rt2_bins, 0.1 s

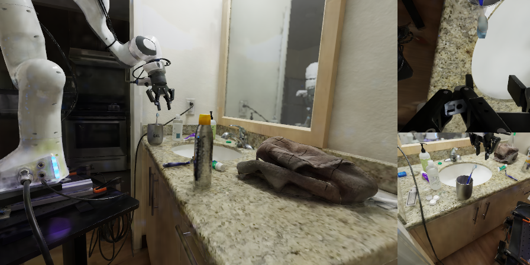R 447 -119 198, -1 -31 -95, 95 -31 9, 49. Camera -213 -811 219, 80 58 -14, 59 -80 4

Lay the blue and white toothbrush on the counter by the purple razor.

0 129 135 130 128 128 128 113
